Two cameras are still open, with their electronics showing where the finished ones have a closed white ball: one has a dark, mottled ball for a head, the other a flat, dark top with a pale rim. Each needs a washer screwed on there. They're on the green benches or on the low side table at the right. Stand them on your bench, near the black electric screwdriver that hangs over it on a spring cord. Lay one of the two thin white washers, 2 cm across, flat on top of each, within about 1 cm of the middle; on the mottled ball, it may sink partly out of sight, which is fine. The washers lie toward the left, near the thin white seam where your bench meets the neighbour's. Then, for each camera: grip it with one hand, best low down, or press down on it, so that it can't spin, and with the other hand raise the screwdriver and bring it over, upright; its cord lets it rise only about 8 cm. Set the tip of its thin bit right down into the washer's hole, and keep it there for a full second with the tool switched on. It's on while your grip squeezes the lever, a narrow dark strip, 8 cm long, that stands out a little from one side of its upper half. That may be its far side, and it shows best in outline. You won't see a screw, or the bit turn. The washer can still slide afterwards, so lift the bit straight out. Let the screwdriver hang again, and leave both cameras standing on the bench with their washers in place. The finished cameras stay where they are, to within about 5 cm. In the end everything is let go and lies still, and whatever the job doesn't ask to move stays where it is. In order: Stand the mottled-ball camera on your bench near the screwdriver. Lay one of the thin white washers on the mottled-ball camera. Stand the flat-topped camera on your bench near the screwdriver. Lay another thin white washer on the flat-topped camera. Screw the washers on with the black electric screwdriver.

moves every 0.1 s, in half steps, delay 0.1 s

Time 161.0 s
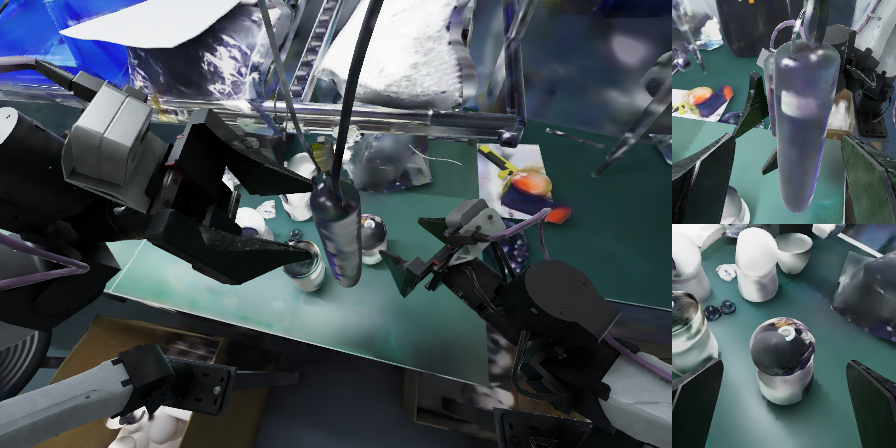C559 R515598302438504578579500562087 L484552284600493498498503400074

L464526496490502507500
L469526495491502506500
L474524495492502507500
L474526498492500507500
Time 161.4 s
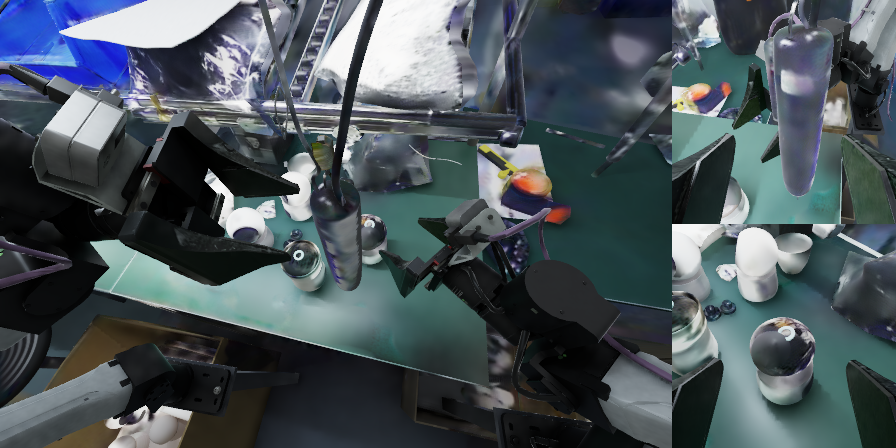C559 R515598302438504578579500562087 L480552284600493497497503400074

L473524500491500506500
L473524500491500506500
L478524499490500507500
L487524498491500506500
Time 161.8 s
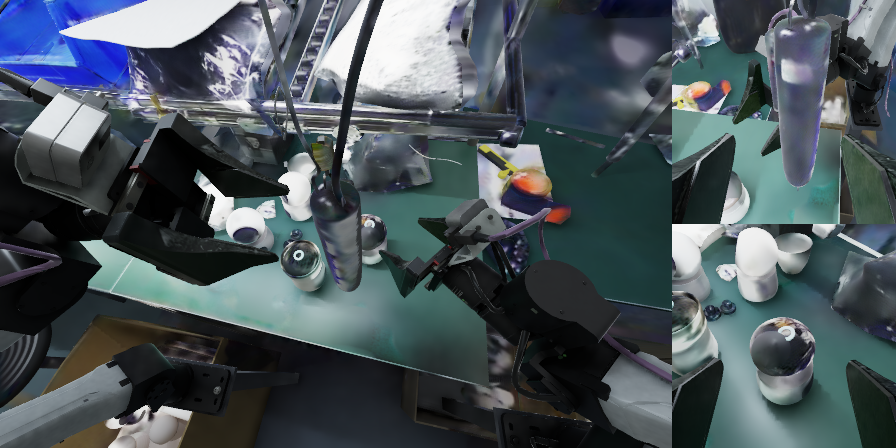C559 R515598302438504578579500562087 L477552284600493496497503400074

L490524497491500506500
L490524500491498506500
L492522501491498506500
L490522503491496506500
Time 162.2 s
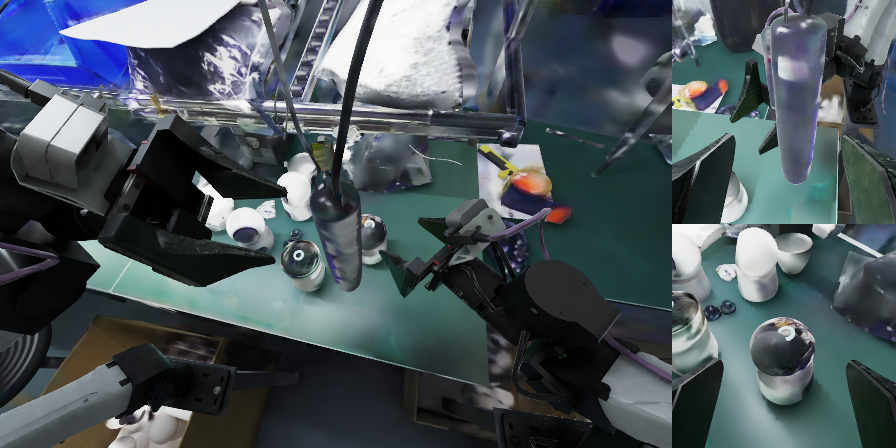C559 R515598302438504578579500562087 L477553283600494496496503400074

L493520502494498505500
L496514502495498504500
L499508502
L500504500
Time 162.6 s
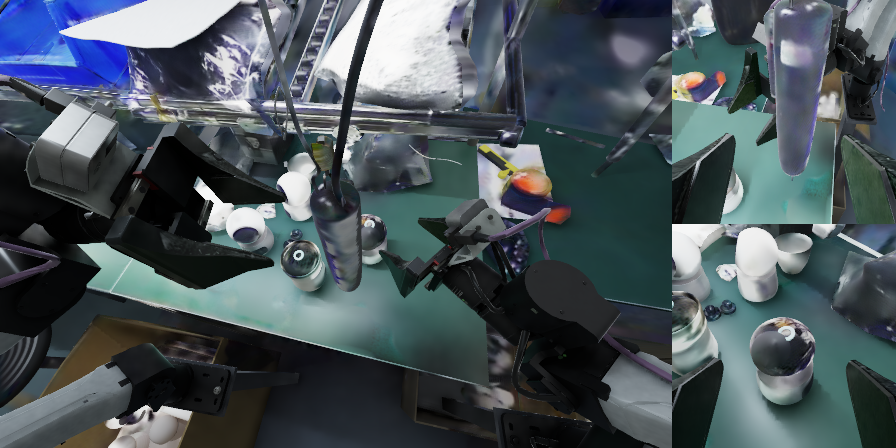C559 R515598302438504578579500562087 L476555284600496497497499400074

hold
hold
hold
hold
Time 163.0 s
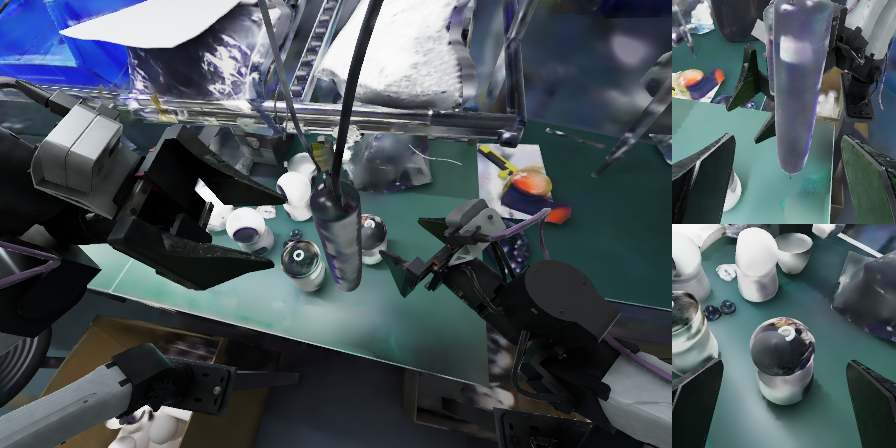C559 R515598302438504578579500562087 L476555283600496497497499400074

hold
hold
hold
hold
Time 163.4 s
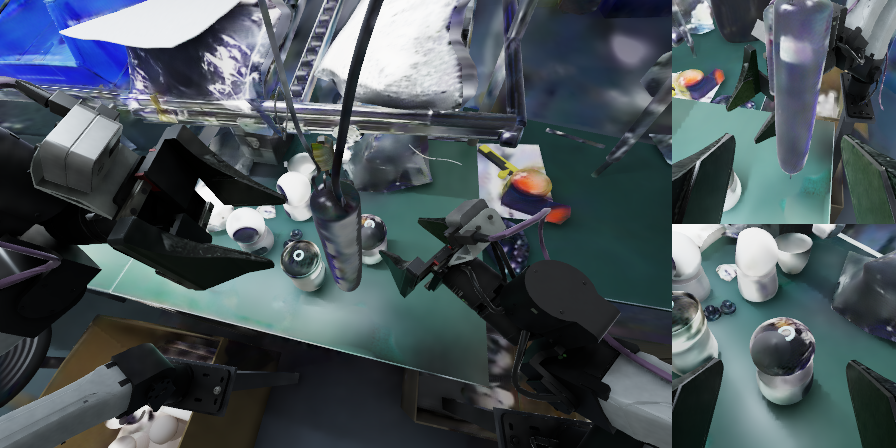C559 R515598302438504578579500562087 L476555283600496497497499400074

hold
hold
hold
hold
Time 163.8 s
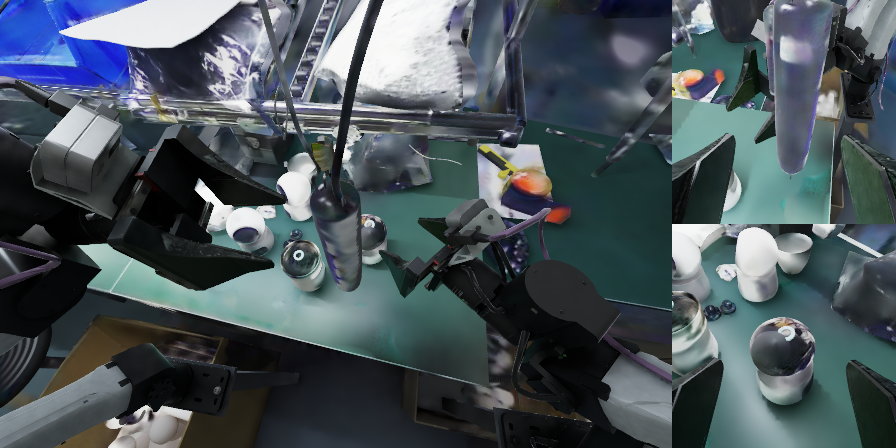C559 R515598302438504578579500562087 L476555283600496497497499400074

hold
hold
hold
hold
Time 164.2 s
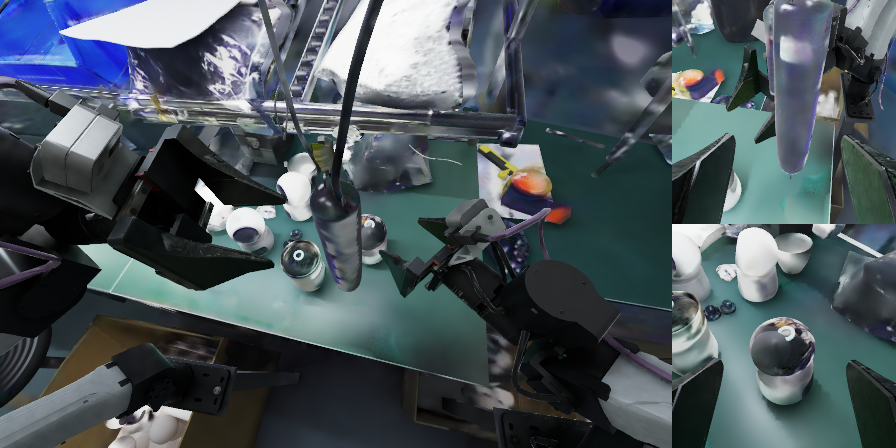C559 R515598302438504578579500562087 L476555283600496497497499400074

done
